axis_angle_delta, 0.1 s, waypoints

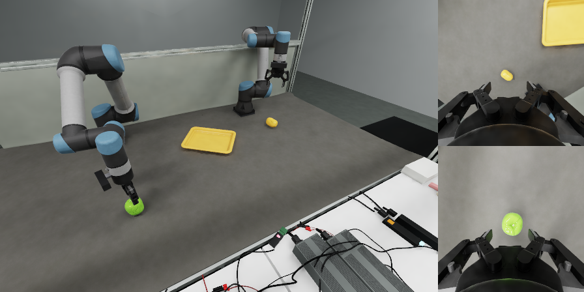R 655 -439 111, 0 -1 -100, -96 -29 0, 85. L 325 533 337, 1 2 -100, -66 -75 -2, 85. Camera 1279 -327 760, -72 34 -60, 43 90 0

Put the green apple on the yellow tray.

right position: -0.7 -0.2 -5.0; rotation: 0.14 -0.21 -0.97 0.1
left position: 0.0 0.0 0.0
